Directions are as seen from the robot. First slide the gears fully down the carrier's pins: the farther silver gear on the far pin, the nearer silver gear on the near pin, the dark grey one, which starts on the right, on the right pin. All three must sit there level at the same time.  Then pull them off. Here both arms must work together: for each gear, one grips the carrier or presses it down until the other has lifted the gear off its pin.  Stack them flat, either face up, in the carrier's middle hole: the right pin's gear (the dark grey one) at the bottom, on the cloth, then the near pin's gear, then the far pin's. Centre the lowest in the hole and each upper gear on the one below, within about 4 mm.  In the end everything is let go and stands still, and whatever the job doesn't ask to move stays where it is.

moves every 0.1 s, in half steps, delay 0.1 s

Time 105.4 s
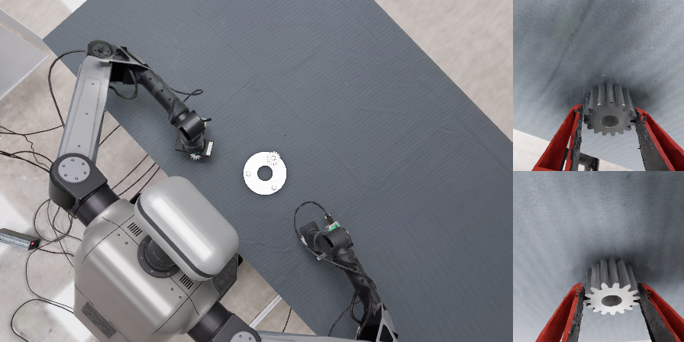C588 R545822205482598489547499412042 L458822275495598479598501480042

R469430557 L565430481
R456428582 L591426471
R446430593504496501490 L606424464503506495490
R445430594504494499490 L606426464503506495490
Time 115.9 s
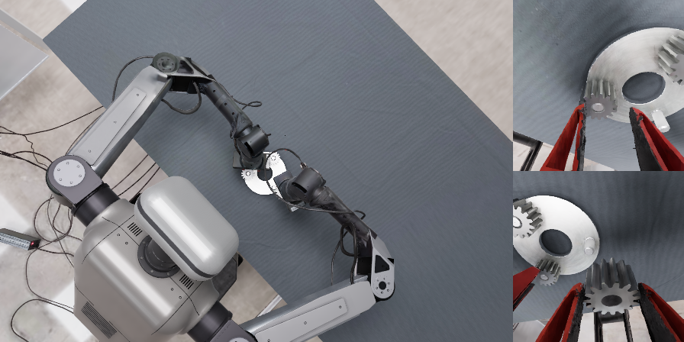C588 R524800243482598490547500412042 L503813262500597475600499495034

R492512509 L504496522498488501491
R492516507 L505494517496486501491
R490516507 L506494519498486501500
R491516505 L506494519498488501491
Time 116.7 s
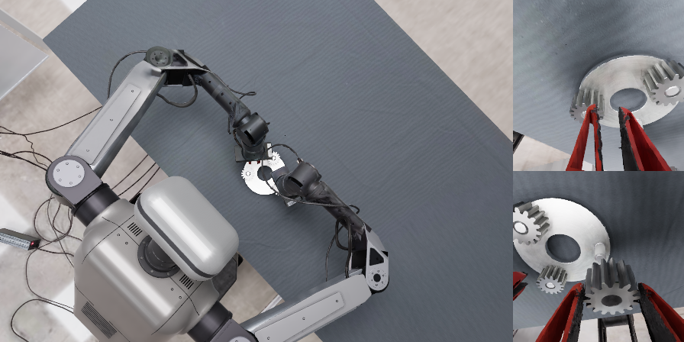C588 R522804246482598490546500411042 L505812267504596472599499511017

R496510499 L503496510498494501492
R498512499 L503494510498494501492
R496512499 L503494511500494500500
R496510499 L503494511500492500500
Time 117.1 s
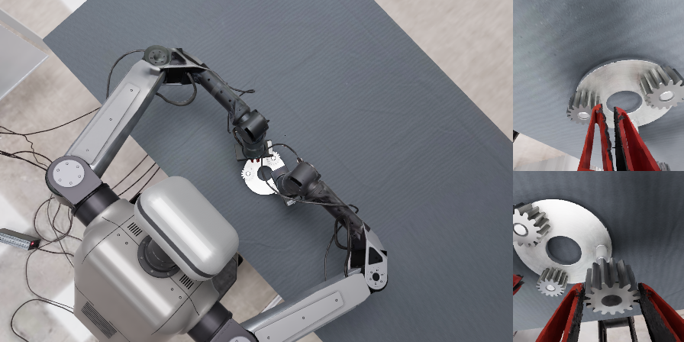C588 R522805246482598490546500411042 L505812269505596472599500515008

R496510499 L503496510498494501500
R496510499 L503496510498494501500
R496510499 L503496510
R498508499 L502496506
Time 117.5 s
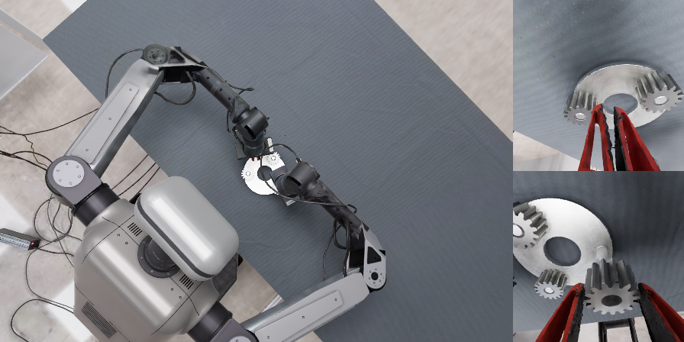C588 R522806246482598490546499411042 L506812270506596471598500518007

R498506499 L502494506500496500493
R498504499 L502494506498494501493
R498504499 L502494508
R498504499 L502496508500496500500
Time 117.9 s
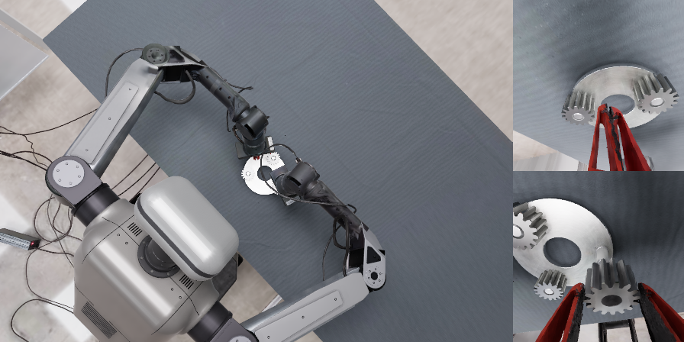C588 R522807246482598490546499411042 L506812270506595471598500521000

L502496508500494500500
L502496508
L503494510498496499500
L503494510498494499500
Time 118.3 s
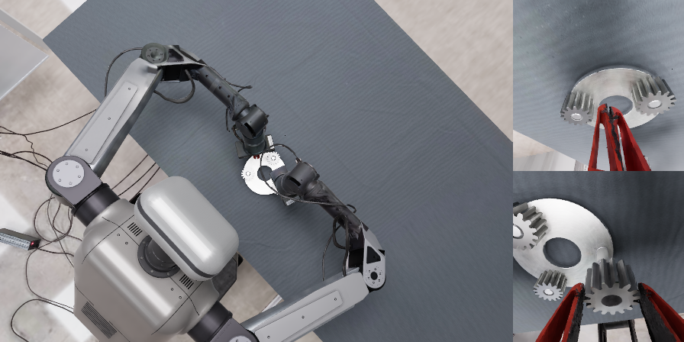C588 R522807246482598490547500412042 L507812271507595470597500523000

L500496508
L499496504
L501496502
L501496502
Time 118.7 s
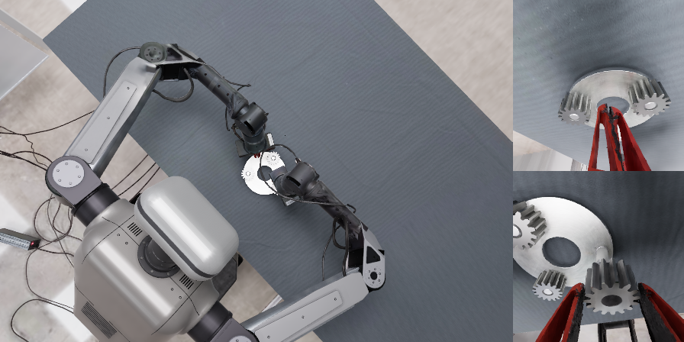C588 R521807246482598490547499412042 L507812272508595470597500525000

hold
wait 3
R496504501
R490508501
R485512500
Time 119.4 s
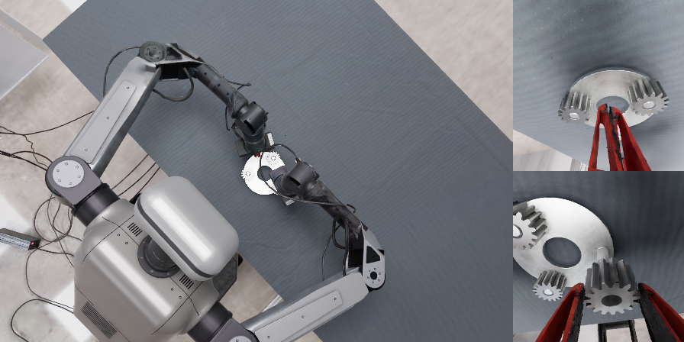C588 R521808246482598490547500412042 L507811272508595470597500526000

R485514498
R491516497
R493516498
R498514499
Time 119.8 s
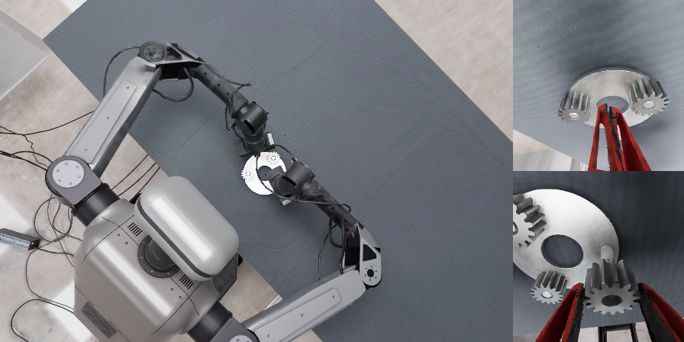C588 R519810246482598490547500412042 L507811272508595470597500526000

R498512499
R500510500
R500508500
R499506498
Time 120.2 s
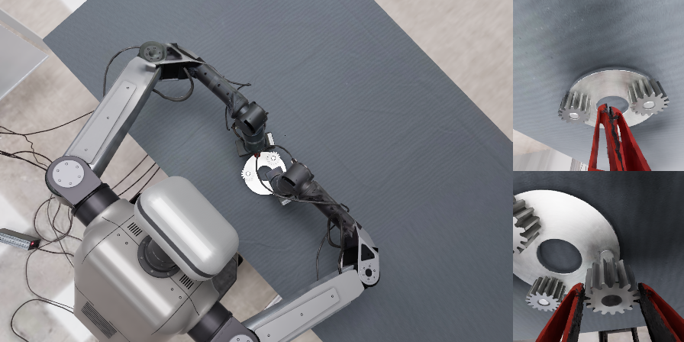C588 R519813246482598490547499412042 L507811272508595470597500526000

R498506499
R498510499
R500512500
R500512500
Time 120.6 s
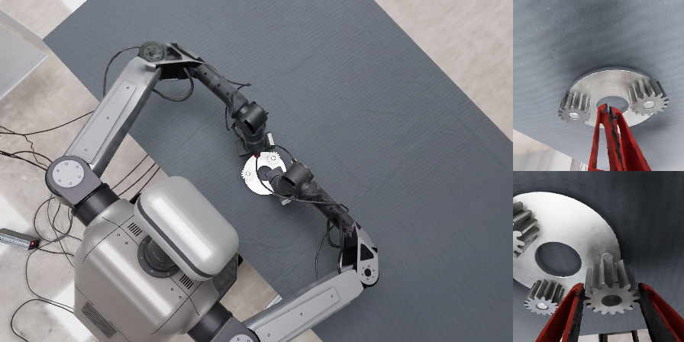C588 R519814246482598490547500412042 L507811272508595470597500526000

R500512500
R499512498
R499510498
R499508498
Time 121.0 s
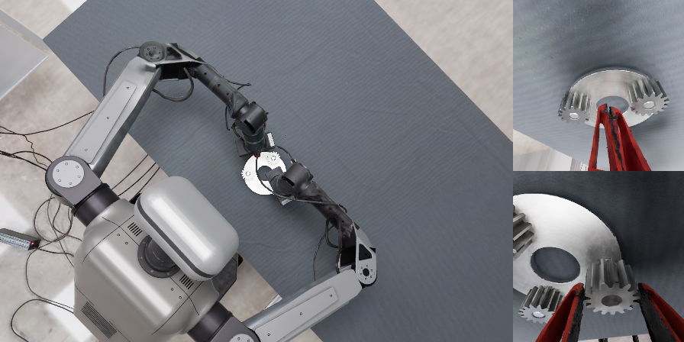C588 R519816246482598490547499412042 L507811272508595470597500526000

R500508500
R500508500
R500506500
R500506500
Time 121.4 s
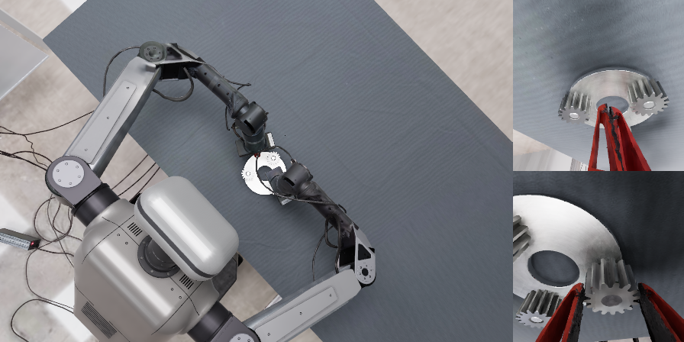C588 R519818246482598490547499412042 L507811272508595470597500526000

R498506499
R499504498
R500504500
R500506500
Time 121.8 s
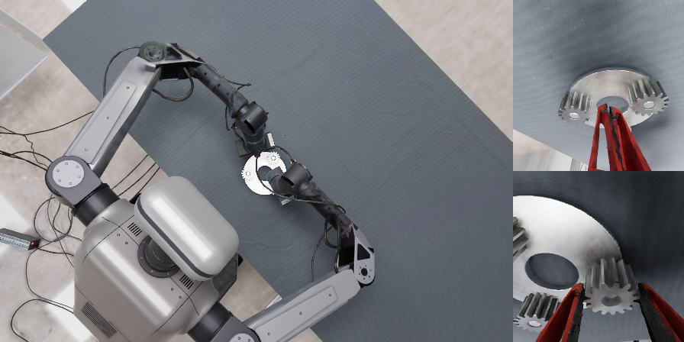C588 R519819246482598490547499412042 L507811272508595470597500526000

R500506500
R499506498
R500506500
R500506500
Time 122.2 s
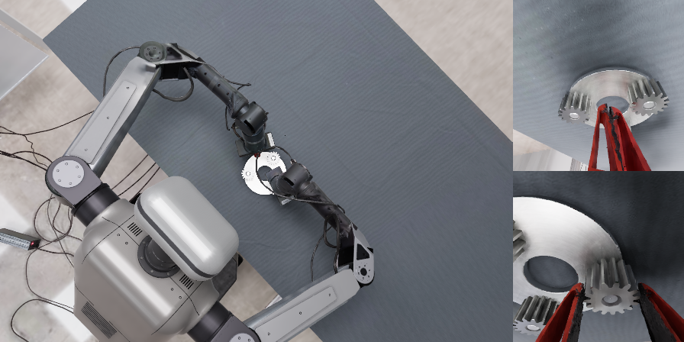C588 R519820246482598490547499412042 L507811272508595470597500526000

R500506500
R500506500
R499506498
R500506500
R502506499
R499506498
R502506499
R499506498
R502504499
R500504500
R499504498500502500516
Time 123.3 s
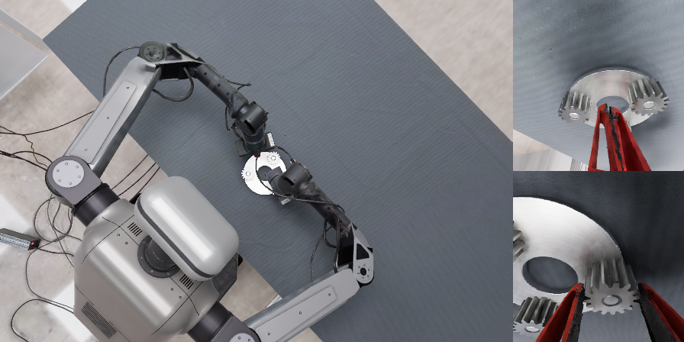C588 R519820246482598490547499412042 L507811272508595470597500526000

R499502498500502500516
R499500498500500500512 L501510498
R502496499 L502520493
R500494500 L503524491
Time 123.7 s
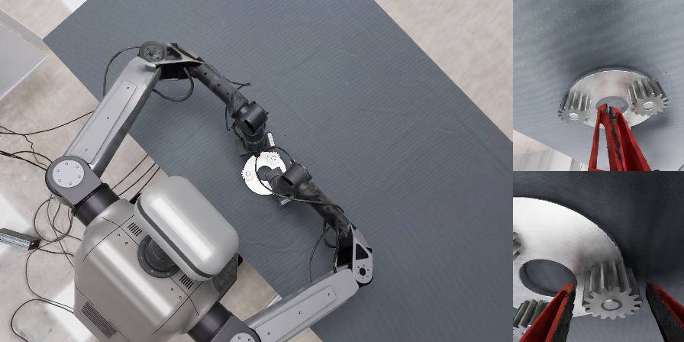C588 R519821246482598490547499412056 L507812272508595470597500526000

R500496500 L501526489
L502520491
L501518489
L503518491
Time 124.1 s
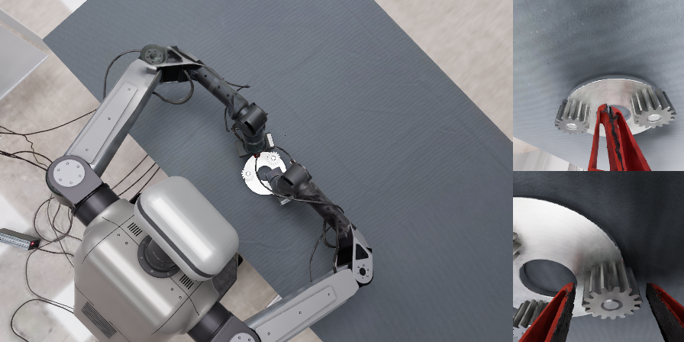C588 R519821246482598490547499412057 L507815272508595470596501527000

L503520491
L502514491
L502512491
L502512493
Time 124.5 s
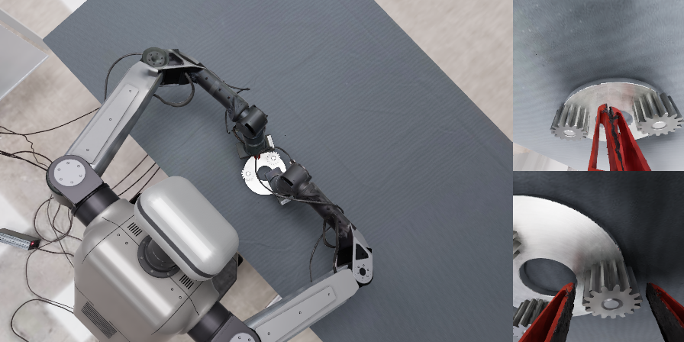C588 R519821246482598490547499412057 L507818271508595470596501528000

L502514493
L502514493
L502512493
L502512493
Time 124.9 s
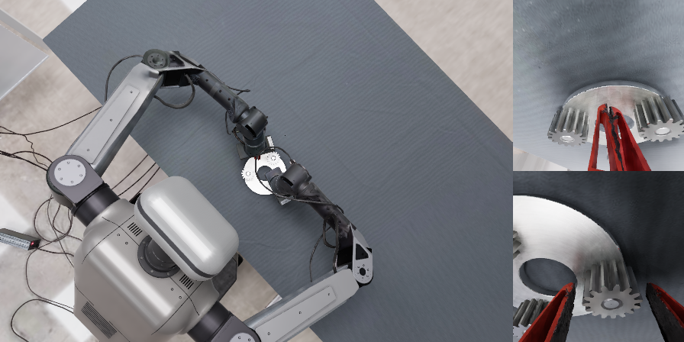C588 R519821246482598490547499412057 L507820271508595470596501528000

L503512495
L501512496
L501510496
L501510496
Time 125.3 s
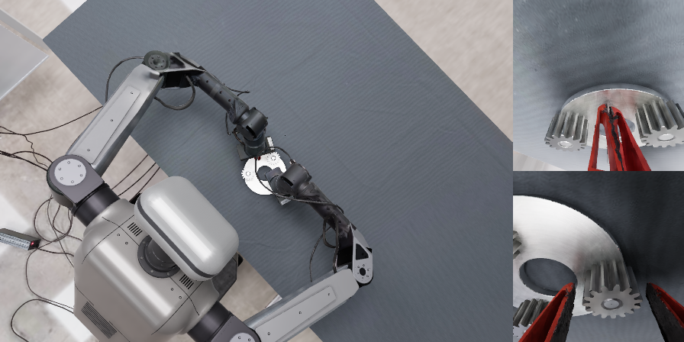C588 R519821246482598490547499412057 L507821270508595470596501528000

L501510496
L501508496
L501508496
L503508497
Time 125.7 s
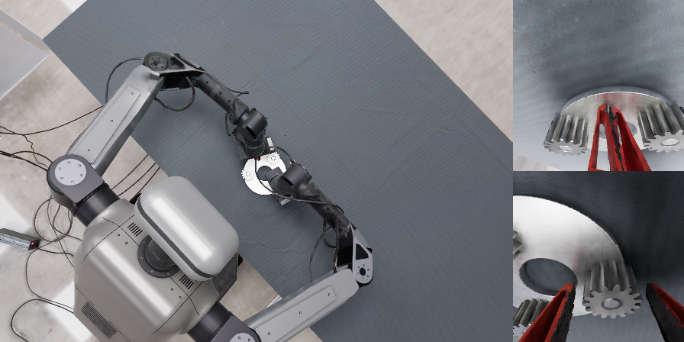C588 R519821246482598490547499412057 L507822270507595470596501528000

L501510498
L501508498
L501508498
L501510498
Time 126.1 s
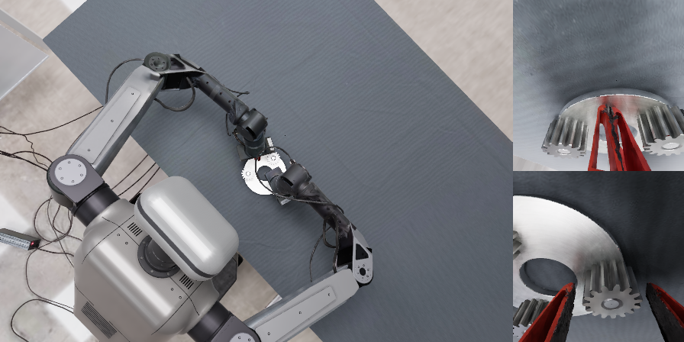C588 R519821246482598490547499412057 L507823270508595470596501527000

L501512498
L501514498
L501514498
L501514498
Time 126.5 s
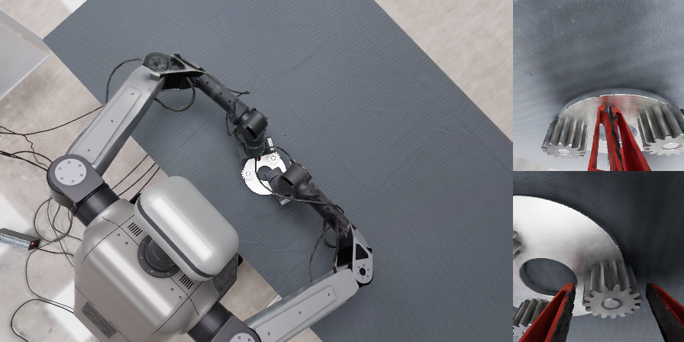C588 R519821246482598490547499412057 L507823270507595470596501527000

L501512498
L501514498
L501514498
L501512498
L499512498
L499514498
R502496501500500500490 L499518498
R505492503500500500490 L499524498
R503494503500500500476 L498524499
R502498501500500500480 L498524499
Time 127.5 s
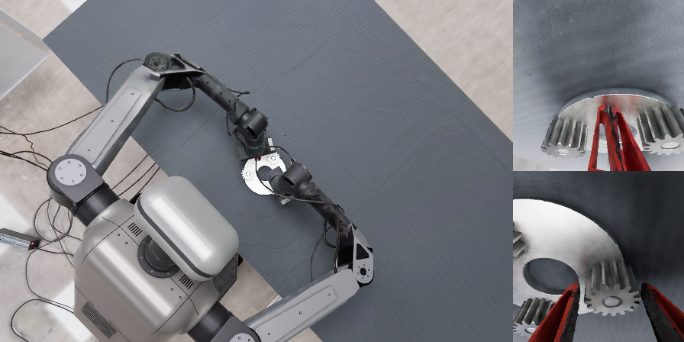C588 R519820246483598490547499412045 L508823270507595469596501526000

R500500500498500501488 L498524499
R500500500498500501487 L498524499
R500500500501500502487 L498524499
L498524499
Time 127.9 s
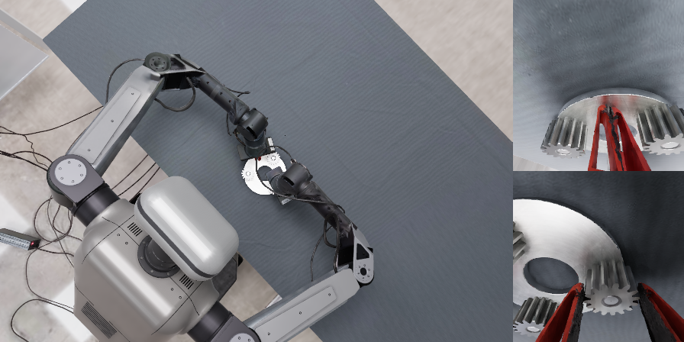C588 R519820246482598490547499412042 L508823270508595469596501526000

L498524499
R502490501 L498524499
R505482503 L498524499
R507476502 L498524499
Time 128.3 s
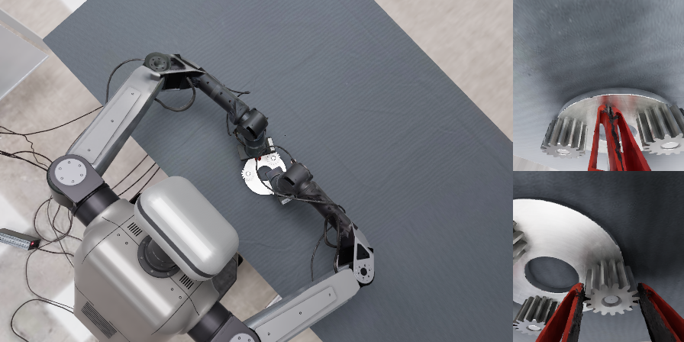C588 R519819246482598490547499412042 L508823270508595469596501526000

R505474503 L498524499
R504474501 L498524499
R504474501 L498524499
R503474503 L498524499
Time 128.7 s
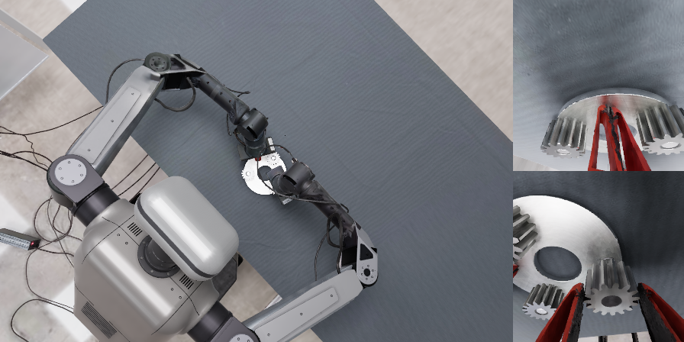C588 R520815247481598490547500412042 L508823270508595469596501526000

R500474506 L498524499
R498482507 L496524499
R496490507 L498524499
R492496509 L496514501
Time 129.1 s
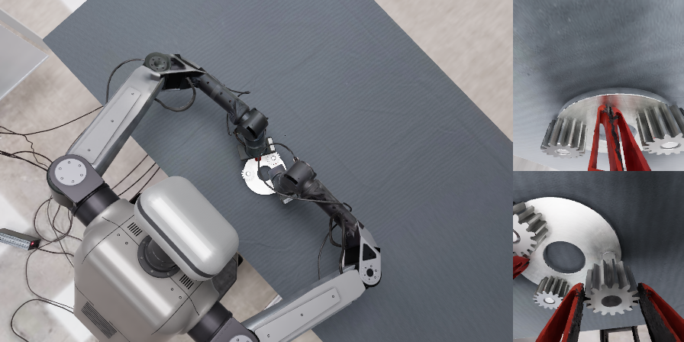C588 R520811247482598490546500411042 L508823270508595469596501526000

R489498514 L495504504
R490498516 L495496506
R490496516 L497486503
R490496516 L499478504
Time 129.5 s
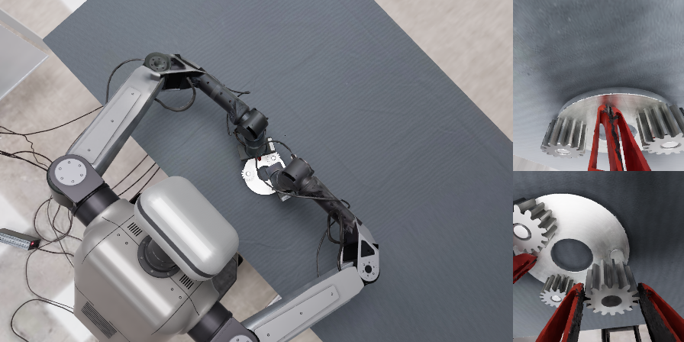C588 R518811249481598490547500412042 L508822270508595469596501526000

R490496516 L500476508
R490498516 L497474511
R489498514 L497474511
R490498516 L496478516
